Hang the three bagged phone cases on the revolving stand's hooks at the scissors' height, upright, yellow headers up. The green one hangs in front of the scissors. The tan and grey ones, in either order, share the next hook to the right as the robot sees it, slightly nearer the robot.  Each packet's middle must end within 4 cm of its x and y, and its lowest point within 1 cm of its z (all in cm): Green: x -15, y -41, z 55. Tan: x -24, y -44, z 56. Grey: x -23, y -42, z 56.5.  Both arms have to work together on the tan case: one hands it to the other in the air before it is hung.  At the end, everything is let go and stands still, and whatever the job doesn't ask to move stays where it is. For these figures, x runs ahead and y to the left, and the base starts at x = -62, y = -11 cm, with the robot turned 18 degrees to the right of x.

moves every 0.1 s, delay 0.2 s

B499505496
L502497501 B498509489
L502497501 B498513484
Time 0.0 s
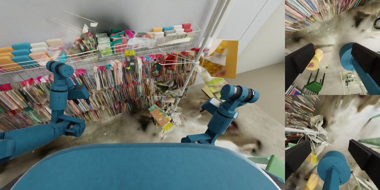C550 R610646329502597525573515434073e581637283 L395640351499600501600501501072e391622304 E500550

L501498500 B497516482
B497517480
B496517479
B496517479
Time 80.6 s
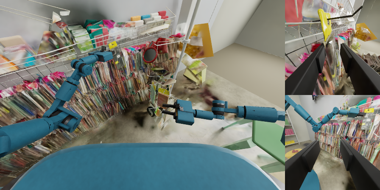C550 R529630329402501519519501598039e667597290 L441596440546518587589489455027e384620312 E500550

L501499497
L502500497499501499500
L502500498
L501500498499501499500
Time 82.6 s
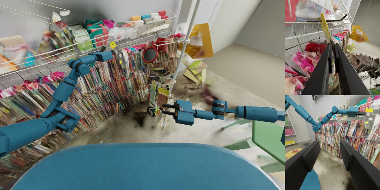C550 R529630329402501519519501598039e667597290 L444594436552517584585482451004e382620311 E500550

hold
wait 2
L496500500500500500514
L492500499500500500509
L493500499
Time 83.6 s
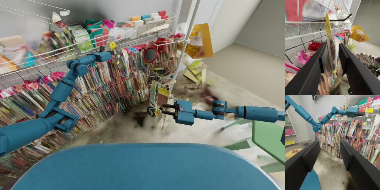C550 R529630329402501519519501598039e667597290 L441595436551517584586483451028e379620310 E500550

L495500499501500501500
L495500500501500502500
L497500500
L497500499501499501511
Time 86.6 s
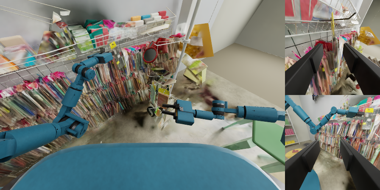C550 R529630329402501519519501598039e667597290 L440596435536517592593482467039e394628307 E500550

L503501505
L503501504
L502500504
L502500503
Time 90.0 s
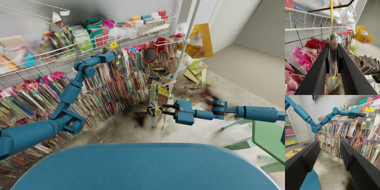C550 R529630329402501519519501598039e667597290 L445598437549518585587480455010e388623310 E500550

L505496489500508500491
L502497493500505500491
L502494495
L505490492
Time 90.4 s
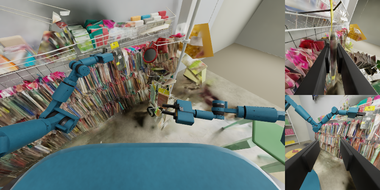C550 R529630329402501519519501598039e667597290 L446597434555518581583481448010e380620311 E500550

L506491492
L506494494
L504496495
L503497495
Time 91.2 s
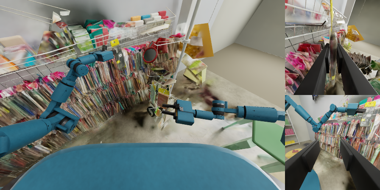C550 R529630329402501519519501598039e667597290 L449590429556517581583482447010e381621311 E500550

L500499498
L498500497
L498500496
L499499496
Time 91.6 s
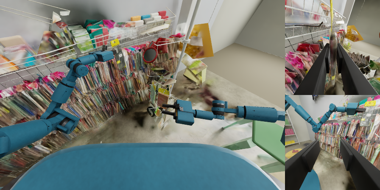C550 R529630329402501519519501598039e667597290 L450590427556517581583481447010e381621310 E500550

L499500497
L498500498
L498500498
L499500498
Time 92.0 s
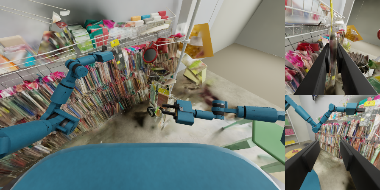C550 R529630329402501519519501598039e667597290 L450590426556517581583482447010e381622309 E500550

L499500498
L499499498
L499499498
L499500498
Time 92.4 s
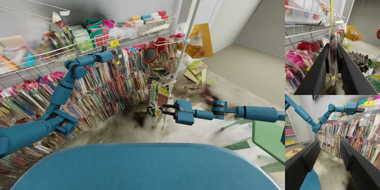C550 R529630329402501519519501598039e667597290 L449590425556517581583481447010e380622309 E500550

L499500498
L499499498
L499499498
L499500498
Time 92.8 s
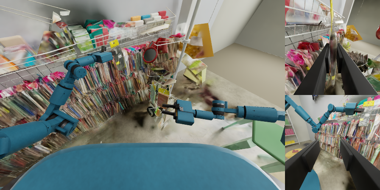C550 R529630329402501519519501598039e667597290 L449590424556517581583481447010e380623308 E500550

hold
hold
hold
hold
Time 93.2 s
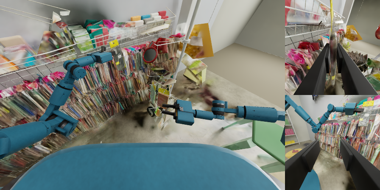C550 R529630329402501519519501598039e667597290 L449590424556517581583481447010e380623308 E500550

hold
L502503498500501501491e500501499
L509512494499504502491e501503498
L518522487497507503491e503506496
L526532480496510505491e505509494
L534539472496513506491e507511492
L540543464496517506491e508513490
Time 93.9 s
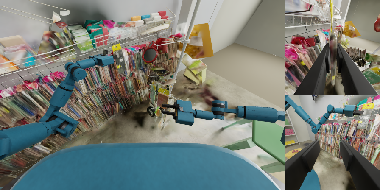C550 R529630329402501519519501598039e667597290 L455599419562523575578484440010e381626306 E500550

L544544455497520506491e509514489
L546542447498522505491e509515488
L547539440499524503491e510515487
L546533434500525501491e510516486
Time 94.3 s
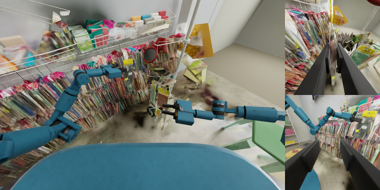C550 R529630329402501519519501598039e667597290 L474619399579533552558488419010e384631302 E500550

L543526430501525499491e510515485
L539517430503525496491e510514485
L533510431504524494491e510514485
L527504434504521493491e510512486
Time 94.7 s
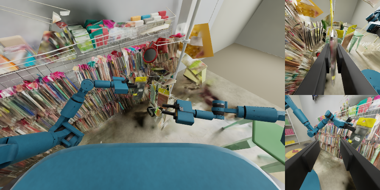C550 R529630329402501519519501598039e667597290 L494630369593531518522491403010e389638296 E500550

L522499440504519492491e508511487
L517496449504516492491e508509489
L512494460503512492491e506507490
L507494470502509494491e504505493
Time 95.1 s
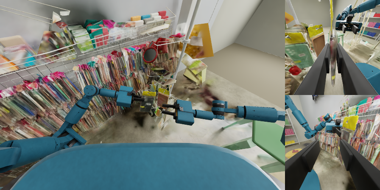C550 R529630329402501519519501598039e667597290 L504631343597521491491497400010e392642291 E500550

L504497483502505497491e502502496
L502499494e501501498
L500499499
hold
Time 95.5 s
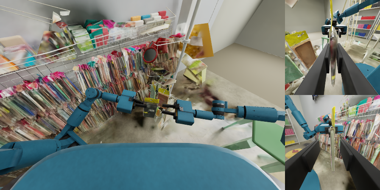C550 R529630329402501519519501598039e667597290 L506630334597515483482500402010e394644289 E500550

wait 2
R495500502
R490500503
R489499502
R491499503
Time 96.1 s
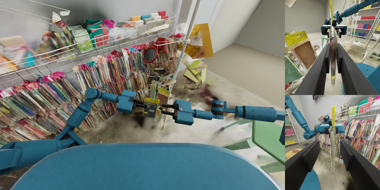C550 R527629329402501519519500598039e666598291 L506630334597515483482500402010e394644288 E500550

R492499503
R493500502
R495500501
R495499501
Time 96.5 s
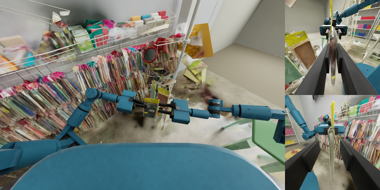C550 R523629331402501519519500598039e663599294 L506630334597515483482500402010e394644288 E500550

R494499501
R495499501
R495500501
R496500501
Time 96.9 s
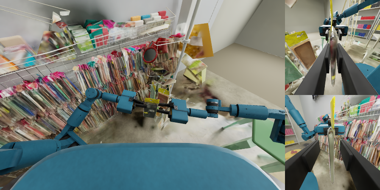C550 R521629331402501519519500598039e661600295 L506630334597515483482500402010e394644288 E500550

R496499501
R497500501
R497500500
R497499500
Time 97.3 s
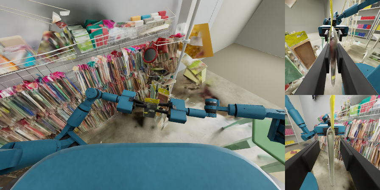C550 R519629332402501519519500598039e660600296 L506630334597515483482500402010e394644288 E500550

R497499500
R498500501
R498500501
R498499500
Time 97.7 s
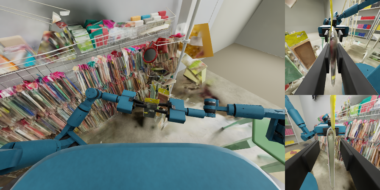C550 R518629332402501519519500598039e659601296 L506630334597515483482500402010e394644288 E500550

R498499500
R498500501
R497500501
R497499500
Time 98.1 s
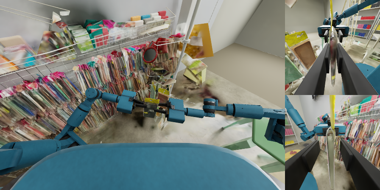C550 R517629332402501519519500598039e659601297 L506630334597515483482500402010e394644288 E500550

R498499500
R498500500
hold
R500499500500500500461
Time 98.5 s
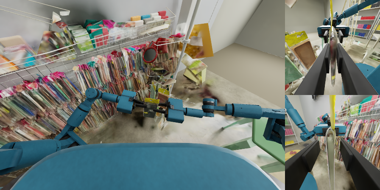C550 R516629332402501519519500598039e658602297 L506630334597515483482500402010e394644288 E500550

R500499500500500500461
R500500501500500500474
R500500500500500500490
R500499500501500500491
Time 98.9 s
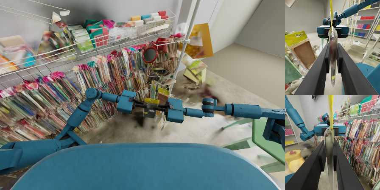C550 R516629332402501519519500598010e658602297 L506630334597515482482500402010e394644288 E500550

R500499500500500500491
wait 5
L500500500500500500527
L500500500500500500527
L500500500500500500518
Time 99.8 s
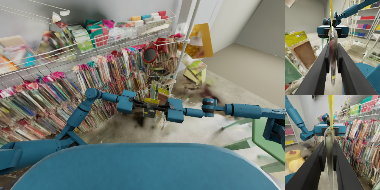C550 R516629332402501519519500598010e658602297 L506630334597515482482501402018e394644288 E500550

hold
hold
hold
hold
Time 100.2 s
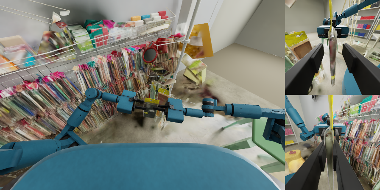C550 R516629332402501519519500598010e658602297 L506630334597515482482501402036e394644288 E500550

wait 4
R504500499
R508500499
R511501501
R513502502500502500491
R514502503501504500491
R509501502
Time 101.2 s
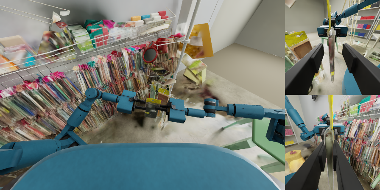C550 R520630333402501520520500598010e660601295 L506630334597515482482501402036e394644288 E500550

R508502503500503500491
R510503506500505500491
R511504507499506500491
R512504507499506500491
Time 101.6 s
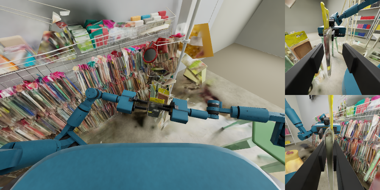C550 R524631334403501526526499597010e663603290 L506630334597515482482501402036e394644288 E500550

R509503504500504500491
R507503506500504500491
R508504509500506500491
R509505509500507500491
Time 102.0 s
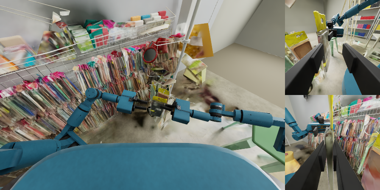C550 R528632337406501533533500594010e666606285 L506630334597515482482501402036e394644288 E500550

R510505509500507500491
R509504509500507500491
R507505509500506500491
R506505508500505500491
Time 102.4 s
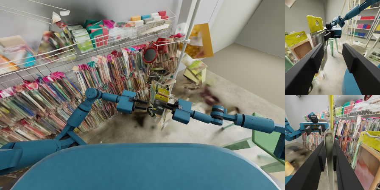C550 R533634341410501543543499590010e666611279 L506630334597515482482501402036e394644288 E500550

R506504507499504500491
R505503506499503500491
R505503506500503500491
R504503505500503500491
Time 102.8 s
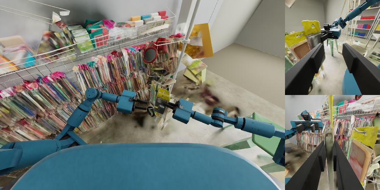C550 R535636345413502549549500587010e666615274 L506630334597515482482501402036e394644288 E500550

R504503505500503500491
R502501503
R501501502
R502501504500501500491
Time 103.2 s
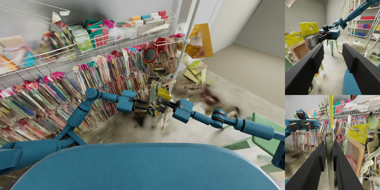C550 R537637346415501552552500585010e666617272 L506630334597515482482501402036e394644288 E500550

R502503504
R502501504501501500491
R502501503
R501501502500501500491
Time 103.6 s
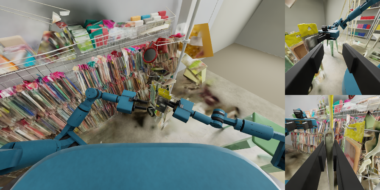C550 R538638348415501553553500585010e666618272 L506630334597515482482501402036e394644288 E500550

R501501502
R501501502
R501501503500501500491
R501501502
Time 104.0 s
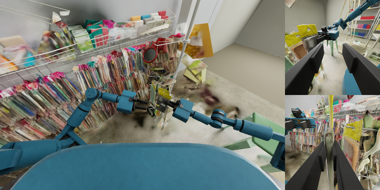C550 R538638349416501554554500584010e665619272 L506630334597515482482501402036e394644288 E500550

R501501501
R501501502
R501501502
R501501502
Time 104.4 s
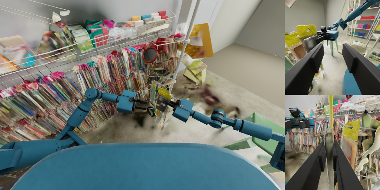C550 R539639350416501555555500584010e665619272 L506630334597515482482501402036e394644288 E500550

R500501502
R500501502
R501500502
R500500502
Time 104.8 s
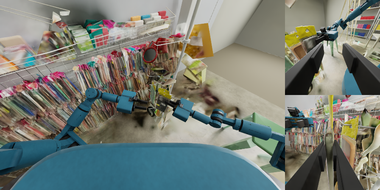C550 R539640351416501555555500584010e665619272 L506630334597515482482501402036e394644288 E500550

R500501502
hold
hold
hold
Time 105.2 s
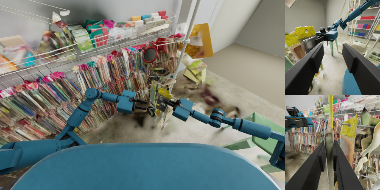C550 R539640352416501555555500584010e665618273 L506630334597515482482501402036e394644288 E500550

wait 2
R499500501
R499500502
R499500502
R499501503
R499501503
R499500502
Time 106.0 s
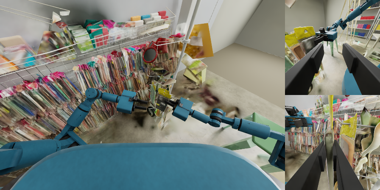C550 R539640353416501555555500584010e664618274 L506630334597515482482501402036e394644288 E500550

R499500502
R498500502
R498501502
R499501502
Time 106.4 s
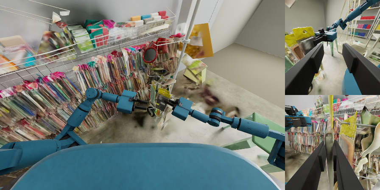C550 R538640353416501555555500584010e664618274 L506630334597515482482501402036e394644288 E500550

R500501502
R500501502
R500500502
R500500502
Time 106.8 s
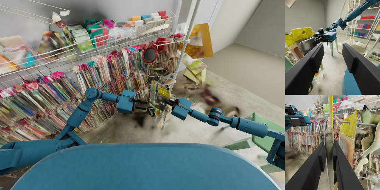C550 R538641354416501555555500584010e663619275 L506630334597515482482501402036e394644288 E500550

R500501502
R500501502
R500501502
R500501502
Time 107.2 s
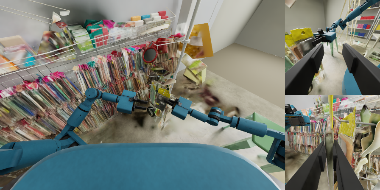C550 R538641355416501555555500584010e663618276 L506630334597515482482501402036e394644288 E500550

R500501503
R500501503
R500501502
R500501502
